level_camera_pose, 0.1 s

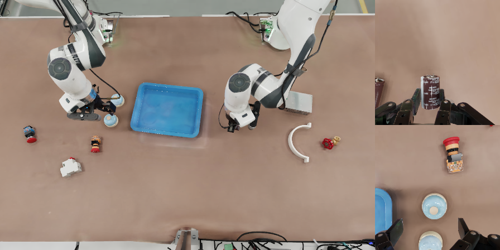R -396 925 386, 0 100 0, -100 0 4, 83. L 194 982 342, 11 99 -8, -27 -5 -96, 29. Camera 1044, -1 94 33, 100 1 0
R401731346500600500400500504083 L548745335511599492473495404029

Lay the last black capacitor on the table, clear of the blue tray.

R401732346500600500400500504083 L551750338512599491471495404000
